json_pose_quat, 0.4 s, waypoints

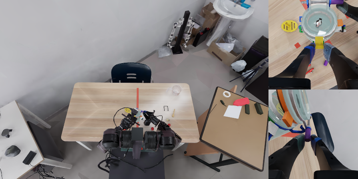R 315 -52 104, 66 75 -10, 42 -25 87, 10. L 254 34 133, 52 -27 -81, -52 -85 -5, 14. Camera -195 22 1337, 51 1 -86, 2 -100 0
{"right": {"position": [0.315, -0.052, 0.104], "rotation": [0.073, 0.426, 0.607, 0.667], "gripper": 0.010}, "left": {"position": [0.254, 0.034, 0.133], "rotation": [0.059, 0.914, -0.263, 0.303], "gripper": 0.014}}

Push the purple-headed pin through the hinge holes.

{"right": {"rotation": [0.074, 0.426, 0.607, 0.667], "gripper": 0.000}, "left": {"position": [0.249, 0.037, 0.121], "rotation": [0.070, 0.896, -0.258, 0.356], "gripper": 0.012}}
